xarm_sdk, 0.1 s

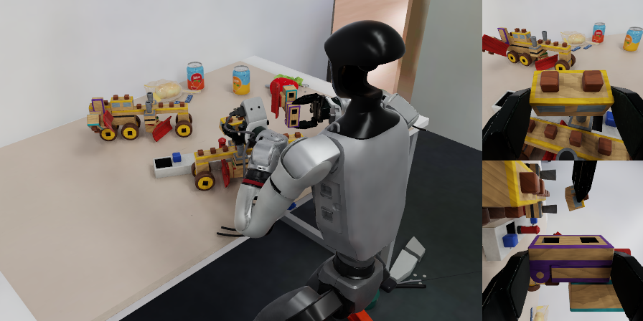R 297 -127 141, 28 96 1, 0 -1 100, 63. L 322 58 169, 98 -14 -11, -14 -99 -3, 63. Camera -525 738 754, 65 -54 -54, -64 -77 -1
right.set_servo_cartesian([297.2, -126.8, 140.6, 89.5, -0.2, 163.6])
right.set_gripper_position(645)
left.set_servo_cartesian([321.7, 57.9, 168.9, -166.5, -83.5, -21.5])
left.set_gripper_position(645)

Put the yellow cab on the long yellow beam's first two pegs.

right.set_servo_cartesian([297.2, -126.9, 140.5, 89.4, -0.2, 163.7])
right.set_gripper_position(507)
left.set_servo_cartesian([296.5, 11.1, 160.3, -167.8, -75.7, -31.4])
left.set_gripper_position(507)
